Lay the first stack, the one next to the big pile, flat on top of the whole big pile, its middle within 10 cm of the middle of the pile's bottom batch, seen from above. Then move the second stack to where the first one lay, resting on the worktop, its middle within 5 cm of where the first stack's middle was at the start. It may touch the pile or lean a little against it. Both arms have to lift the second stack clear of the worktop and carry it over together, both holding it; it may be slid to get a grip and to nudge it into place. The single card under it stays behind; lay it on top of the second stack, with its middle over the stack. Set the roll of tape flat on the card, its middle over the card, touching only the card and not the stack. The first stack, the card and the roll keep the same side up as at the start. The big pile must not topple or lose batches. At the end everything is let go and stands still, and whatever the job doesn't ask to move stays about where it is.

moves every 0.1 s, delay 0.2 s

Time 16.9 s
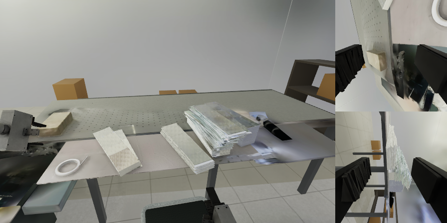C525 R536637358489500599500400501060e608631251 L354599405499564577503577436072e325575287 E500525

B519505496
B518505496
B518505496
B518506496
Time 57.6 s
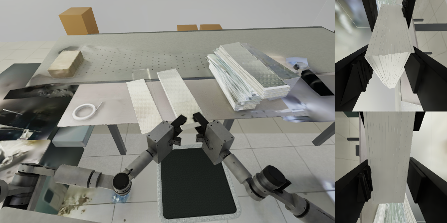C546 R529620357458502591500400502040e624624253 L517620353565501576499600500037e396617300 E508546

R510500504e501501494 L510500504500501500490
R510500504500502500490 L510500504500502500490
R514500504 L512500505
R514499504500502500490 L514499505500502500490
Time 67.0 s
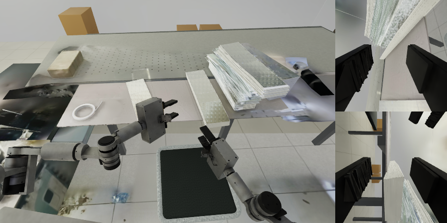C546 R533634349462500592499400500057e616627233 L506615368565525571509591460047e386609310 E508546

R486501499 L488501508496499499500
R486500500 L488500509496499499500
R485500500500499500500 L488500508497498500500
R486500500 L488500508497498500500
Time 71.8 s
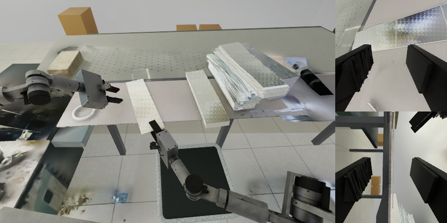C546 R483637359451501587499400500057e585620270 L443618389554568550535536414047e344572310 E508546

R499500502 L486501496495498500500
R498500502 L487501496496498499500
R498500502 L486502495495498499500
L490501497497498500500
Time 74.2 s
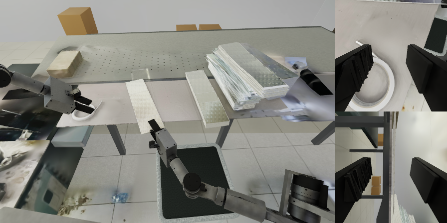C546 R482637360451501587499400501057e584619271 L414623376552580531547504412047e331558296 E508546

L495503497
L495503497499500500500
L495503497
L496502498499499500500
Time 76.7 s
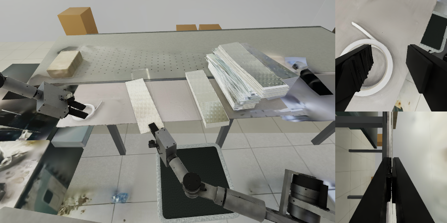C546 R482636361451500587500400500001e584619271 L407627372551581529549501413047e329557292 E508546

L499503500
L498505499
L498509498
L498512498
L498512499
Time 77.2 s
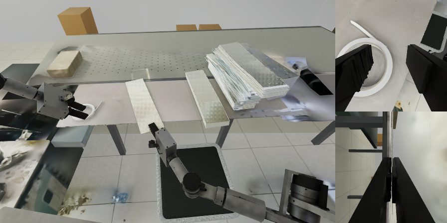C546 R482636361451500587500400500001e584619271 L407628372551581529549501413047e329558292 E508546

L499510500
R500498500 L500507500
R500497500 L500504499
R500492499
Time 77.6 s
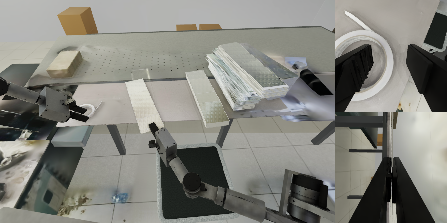C546 R482636360451501587499400500001e584619271 L407633372551581529549500413047e329560291 E508546

R501488499
R502487499
R501491499
R502492500e505498507
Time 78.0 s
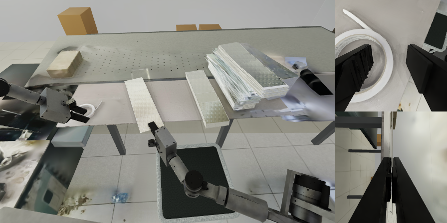C546 R482632360451501587499400500001e586620271 L407633372551581529549500413047e329560291 E508546

R503491500e506498509
R502490501
R502492500
R502493500
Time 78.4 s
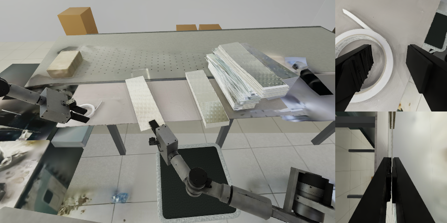C546 R483629359451501587499400501001e588619272 L407633372551581529549500413047e329560291 E508546

R502494500
R501494500
R502494500
R502495500
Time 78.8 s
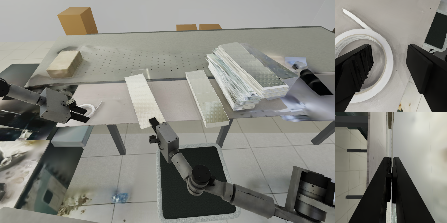C546 R483626360450501587499400500001e589619273 L407633372551581529549500413047e329560291 E508546

R501496500
R500497500
R501497501e501497506
R502496501e502497507
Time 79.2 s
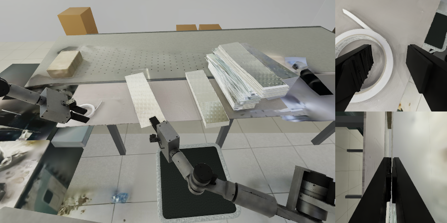C546 R484625360451501587499400500001e590619274 L407633372551581529549500413047e329560291 E508546

R502495500
R502496500501501500500
R502496501
R501496500
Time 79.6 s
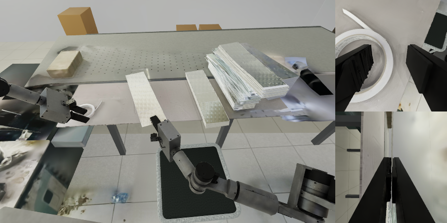C546 R485623360451501587499400500001e591619275 L407633372551581529549500413047e329560291 E508546

R501496500
R502496500
R501497500
hold
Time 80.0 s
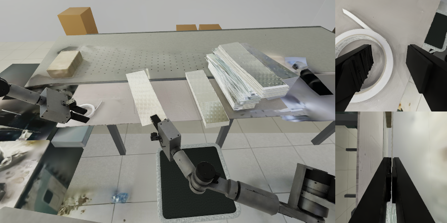C546 R485622360451500587499400500001e591619275 L407633372551581529549500413047e329560291 E508546

hold
hold
hold
R506500500 L500500500500500500460
R512500499500501500500 L500500500500500500460
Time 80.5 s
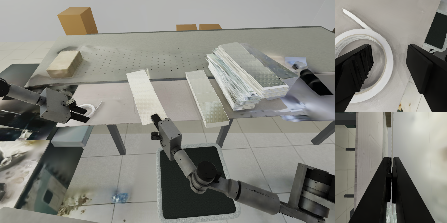C546 R486621360451500587499400500001e592619275 L407633372551581529549500413047e329560291 E508546

R510501500 L500500500500500500479
R509500500 L500500500500500500490
R513499499500501500500 L500499500500500500490
R514500499 L500500500500500500490
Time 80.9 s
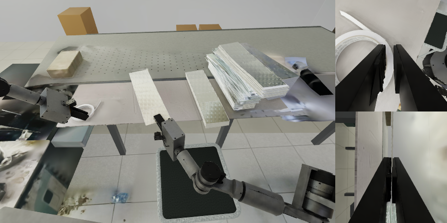C546 R490621360452500588499400500001e595620274 L407633372551581529549500413010e329560291 E508546

R514501499500501500500
R515500499500502500500
R512500499
R512500499
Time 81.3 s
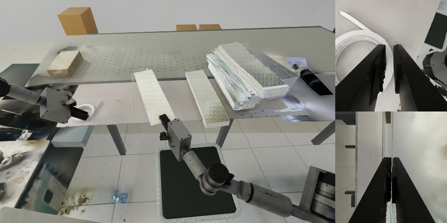C546 R496621359454500589499400500001e600620273 L407633372551581529549500413010e329560291 E508546

R514500499500501500500
R515500499
R514500499500501500500
R514501499500502500500
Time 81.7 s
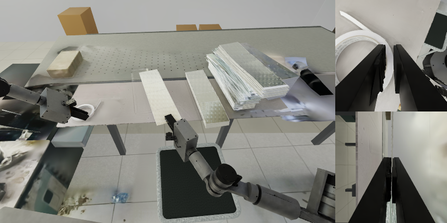C546 R501621359455500589499400500001e604621272 L407633372551581529549500413010e329560291 E508546

R514500499
R512500499e511499501
R513500499500501500500
R514500499
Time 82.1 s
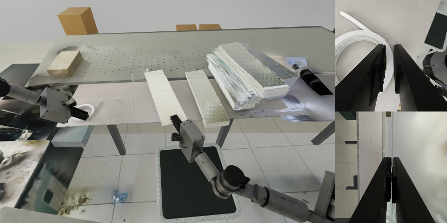C546 R507621359457500590499400500001e609622271 L407633372551581529549500413010e329560291 E508546

R514500499500502500500
R514500499
R514500499
R514501499500501499500
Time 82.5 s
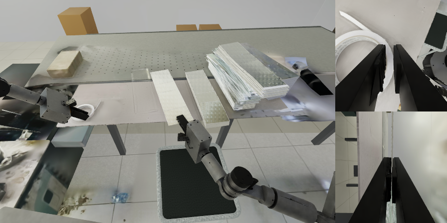C546 R513621358458500591500400500001e613621270 L407633372551581529549500413010e329560291 E508546

R512500499
R512500499500501500500 L500498500
R514500499 L500496500
R515500499500502500500 L500495500
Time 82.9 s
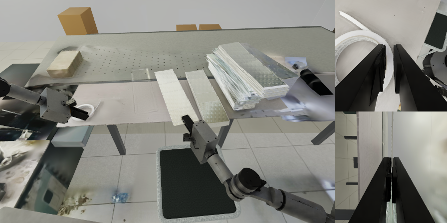C546 R519621357460500592499400500001e618621268 L407633372551581529549500413010e329560291 E508546

R515500499 L500495500
R513500499 L500496501
R514500499500501500500 L500496501
R513500499 L500496500
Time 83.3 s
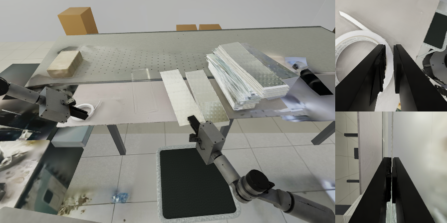C546 R525620357462500592499400500001e622621266 L406632372551581529549500413010e329559291 E508546

R513500499499501500500 L500493501
R514500499 L501491501
R514500499500502500500 L502490502
R514500499e507501490 L502490502
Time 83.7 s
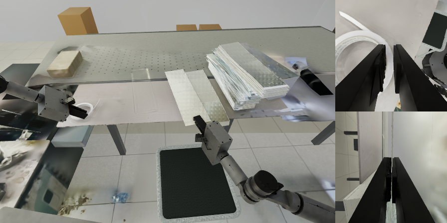C546 R530620357463501593499400500001e626620265 L407630372551581529549500413010e329558292 E508546

R514500499 L502490502
R515501499500501500500 L502490502
R513500499 L502491502
R512500499500501500500 L502493501
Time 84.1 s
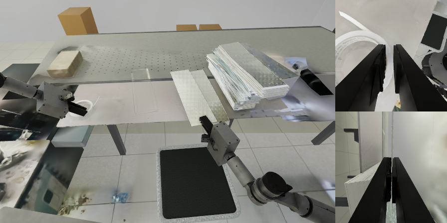C546 R537621356465501594499400500001e631620262 L407626373551581529549500413010e329556292 E508546

R514500499 L502494501
R514501499500502500500 L501494502
R514501499e507500490 L501494502
R514500499 L502495501
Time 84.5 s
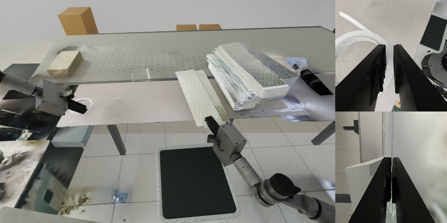C546 R542621356467501594499400500001e634619260 L408623373551581529548500413010e329556293 E508546

R514500499500501500500 L502495501
R512500499 L501495501
R510502499500501500500 L501497501
R508504500e502501491
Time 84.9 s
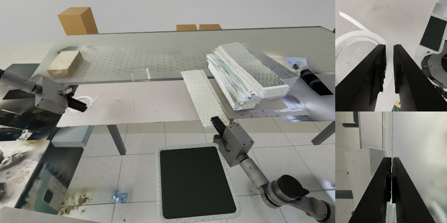C546 R547620355468501595499400500001e638618257 L409621374551581529549500413010e329555294 E508546

R507504499
R508503499500501500500
R507503500
R506503500
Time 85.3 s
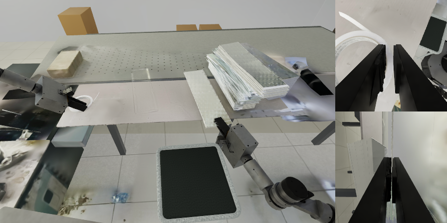C546 R550622355468500595499400500001e639618254 L409621374551581529549500413010e329555294 E508546

R505502499499501500500
R504502499
R502501500
R502502500e497502493
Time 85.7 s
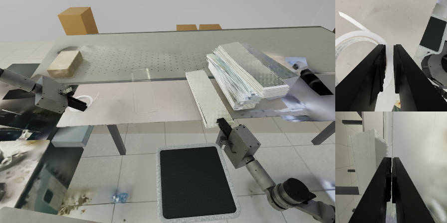C546 R553623355470501595499400501001e640618253 L409621374551581529549500413010e329555294 E508546

R501503500e497503492
R501505500
R501505500
R501504500
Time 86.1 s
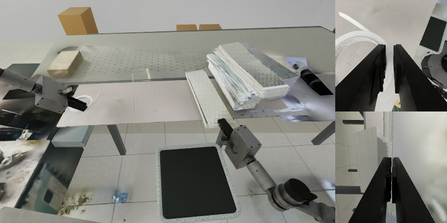C546 R553623355470501595499400500001e640618251 L409621374551581529549500413010e329555294 E508546

R501504500
R501504500
R500503500
R500503499
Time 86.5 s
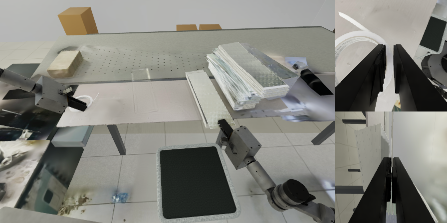C546 R554625355470501595499400500001e640618251 L409621374551581529549500413010e329555294 E508546

R500504499
R500504500e496503494
Re496502495
hold
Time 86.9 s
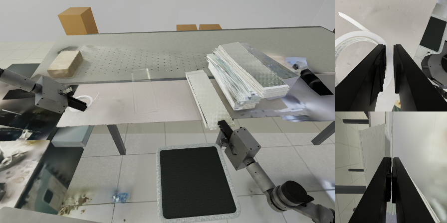C546 R554626355469500595498400500001e640619250 L409621374551581529549500413010e329555294 E508546

hold
hold
R500500500500500500525 L506500500
R500500500500500500525 L512499500
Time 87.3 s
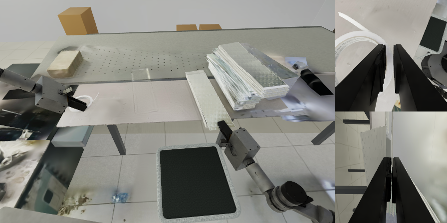C546 R554626355469500595498400500001e639619249 L409621374551581529549500413010e330555294 E508546

R500500500500500500509 L513498500
L514498500500499500491
R501500499 L514498500
L514498500
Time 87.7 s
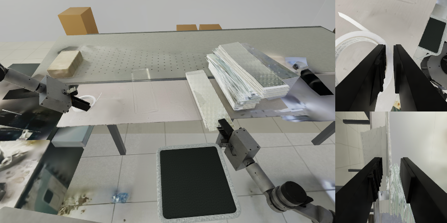C546 R554626355469500595498400500026e639619249 L414620374551581529550500413010e331556297 E508546

L514498500
R500499499 L515498500
Re497502494 L515498500500499499491
R500500499e496502494 L515498500
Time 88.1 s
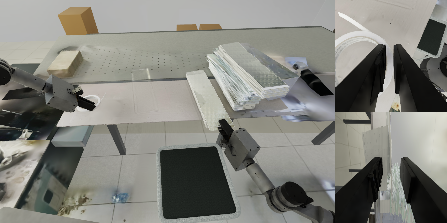C546 R554627355469501595499400500026e639619248 L420620374551581529550500413010e333558300 E508546

L510499500
R501500497 L510498500
R501500495 L513498500
R502500495 L515498500
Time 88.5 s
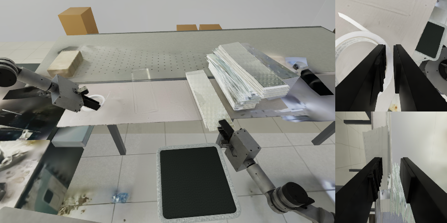C546 R554627354470501595499400501026e639619246 L425619374551581530551500414010e335560303 E508546

R502500495 L515498500501499500491
R502500495 L515498500e508513508
R502500495 L515498499e509514509
R502500494 L516497500
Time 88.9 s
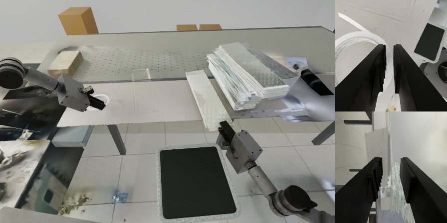C546 R555627352470501595499400501026e640619245 L431619373550581530552500414010e337563306 E508546

R501500494 L515498500
R501500496e497502492 L510498500
R503499496e499501490 L510499500
R505499494 L513499500500499500491
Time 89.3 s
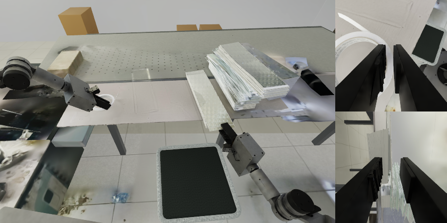C546 R556627350470501595499400501026e640619242 L436618373551581530551500414010e341567309 E508546

R505499493 L514498500
R505499492 L515498500
R505500492 L515498500
R505500492 L515498500500499500491
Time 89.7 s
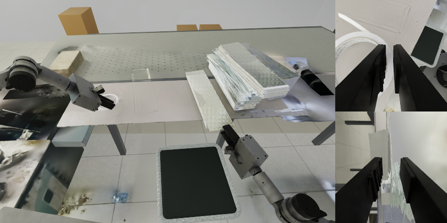C546 R557626347469501595499400501026e642619239 L442618374550581531552500415010e344569313 E508546

R505499493 L515499500e513512509
R506499493 L516498500e514513508
R504499495e499500489 L511498499
R506499496e500499489 L510499500
